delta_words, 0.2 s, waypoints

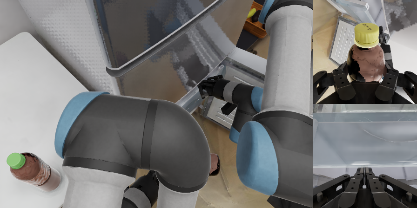R 172 907 563, -57 58 58, -72 -1 -69, 1. L 41 786 208, 55 45 70, -5 -82 57, 61. Camera 757, 0 89 46, 100 0 0

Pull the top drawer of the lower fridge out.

R right 25 near 26 tipnear 10 tipright 9 close 1 L right 0 tipaway 0 close 40
